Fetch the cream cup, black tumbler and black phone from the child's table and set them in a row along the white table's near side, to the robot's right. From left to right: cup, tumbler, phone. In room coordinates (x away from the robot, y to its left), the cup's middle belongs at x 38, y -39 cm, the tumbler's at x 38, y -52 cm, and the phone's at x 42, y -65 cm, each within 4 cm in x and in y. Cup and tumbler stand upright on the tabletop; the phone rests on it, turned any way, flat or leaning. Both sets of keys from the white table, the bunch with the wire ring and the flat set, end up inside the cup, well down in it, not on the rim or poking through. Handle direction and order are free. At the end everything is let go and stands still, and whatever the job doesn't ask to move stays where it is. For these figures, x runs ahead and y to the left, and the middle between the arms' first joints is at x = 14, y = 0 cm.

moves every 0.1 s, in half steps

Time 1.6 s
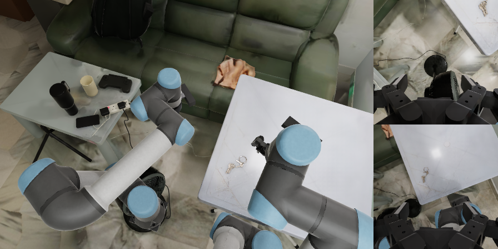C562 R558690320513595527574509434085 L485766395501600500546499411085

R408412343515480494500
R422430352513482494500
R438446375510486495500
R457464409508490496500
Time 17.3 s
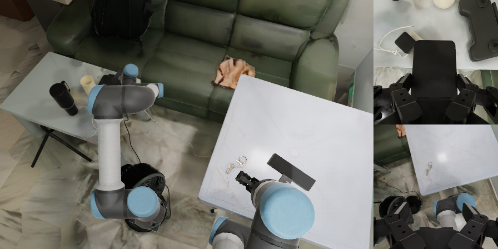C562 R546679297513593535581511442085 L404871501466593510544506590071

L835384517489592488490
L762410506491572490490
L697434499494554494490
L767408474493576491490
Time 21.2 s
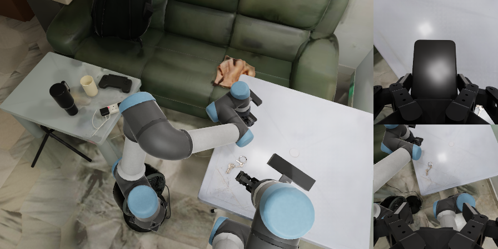C562 R546679297513593535581511442085 L572810421522597507554494416071

L704506442500554494490
L745512411501566492490
L781520375500578489490
L732518392499566491490
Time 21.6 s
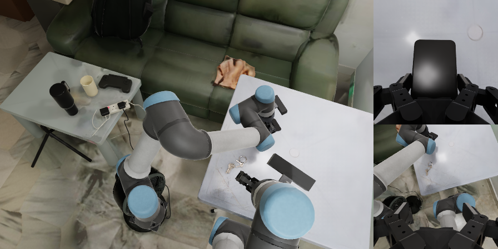C562 R546679297513593535581511442085 L601811411527596500529492405071

L771528348500580487490
L700524381499560491490
L736536332500574487490
L678532367501556492490
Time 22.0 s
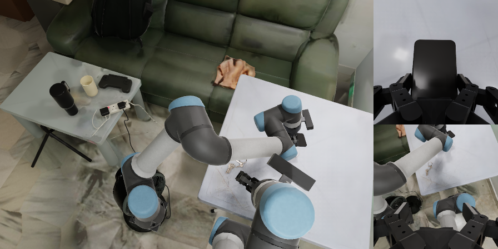C562 R546679297513593535581511442085 L629814395530595492500491400071

L716544312500572487490
L664536352500554489490
L694550294500570487490
L648540337500554489490
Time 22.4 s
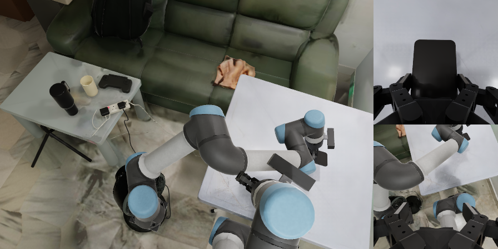C562 R546679297513593535581511442085 L652818374531594484473492404071

L668554283501568485490
L627544330500552489490
L641556282498566487490
L603546331500550489490
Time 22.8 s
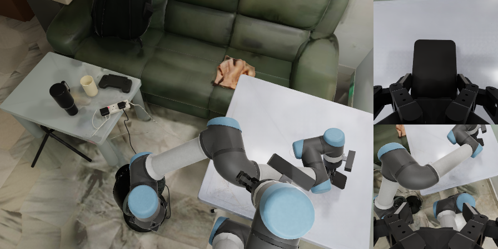C562 R546679297513593535581511442085 L669823351531592475450494414071

L611556291498560487490
L606562268499564485490
L583552311498550487490
L574554305498550487490
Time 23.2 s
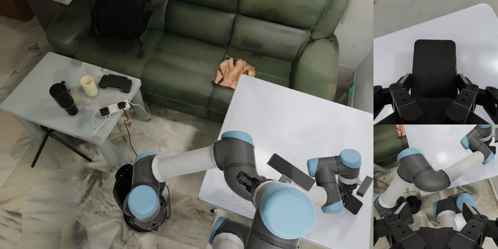C562 R546679297513593535581511442085 L681829327529590468430497428071

L558550327498544489490
L543542358499536491490
L528532400500526494490
L517522438499516497490
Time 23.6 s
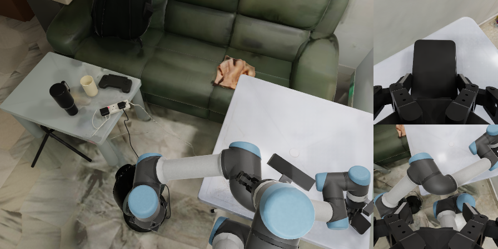C562 R546679297513593535581511442085 L687834309528589463420500440071

L509514467501508498490
L505510485
L504508495
L503508499
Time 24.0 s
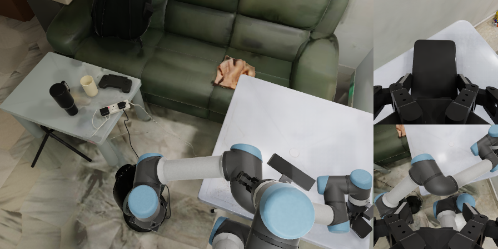C562 R546679297513593535581511442085 L688835306527588462418500442071

L503506499
L502504501
hold
hold
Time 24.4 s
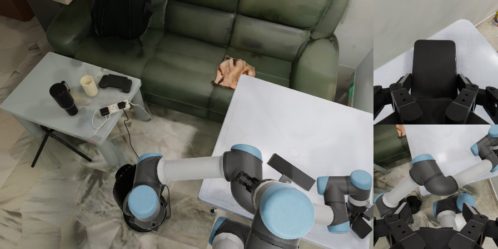C562 R546679297513593535581511442085 L688835306527588462418500442071

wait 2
L500502500
L500506500
L500510500
L500512500
L499512502
L499512502
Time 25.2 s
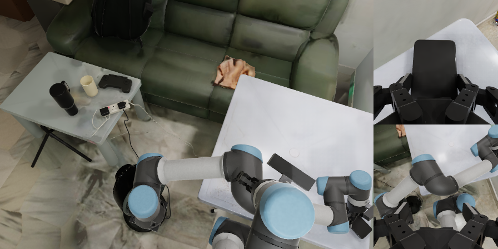C562 R546679297513593535581511442085 L688836306527588462418501442071

L499510502
L497510501
L497510501
L497510501
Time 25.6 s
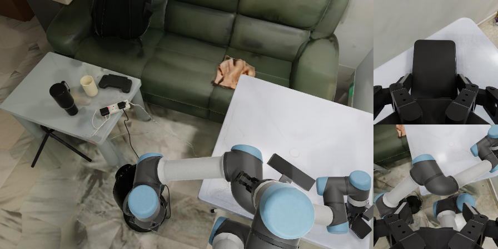C562 R546679297513593535581511442085 L688837306528588462418501442071

L497512501
L497514501
L497514501
L497514501
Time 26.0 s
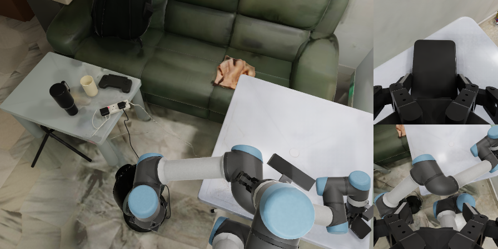C562 R546679297513593535581511442085 L688838306528588462418501442071

L497514501
L497512501
L497512501
L497508501
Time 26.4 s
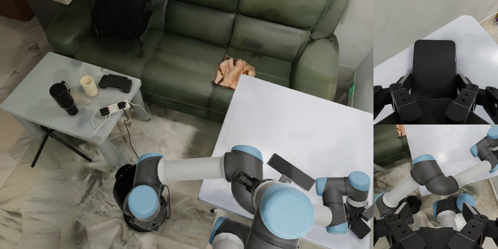C562 R546679297513593535581511442085 L688839306528588462418501442071

L497508501
L497506501
L497506501
L497504501
L497504501
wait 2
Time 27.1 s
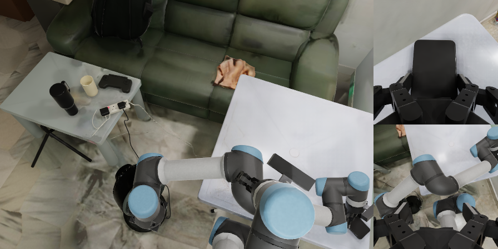C562 R546679297513593535581511442085 L688840306527588462418500442071

L500500500499500502514
L500498500500500500514
L500498500500500500514
L502496501500500500514
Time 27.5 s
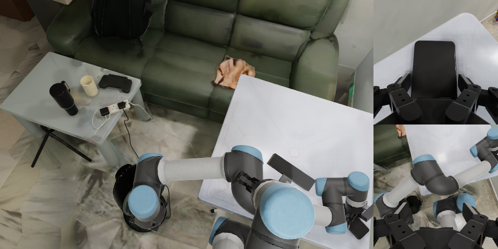C562 R546679297513593535581511442085 L688840306527589462418500442080

L502496501500500500509
hold
hold
hold
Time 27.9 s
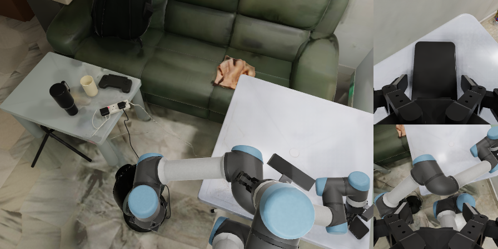C562 R546679297513593535581511442085 L688840306527589462418500442085

hold
L497490503
L495478507
L492468510
L492456512
L491450514
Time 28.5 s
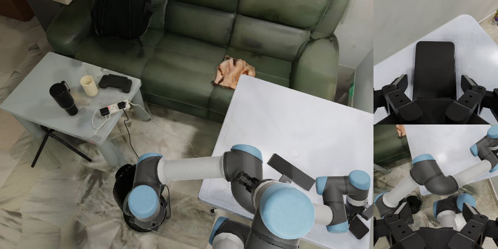C562 R546679297513593535581511442085 L687838307526589462418500442085

L492454510
L493464508
L496474505
L497480503
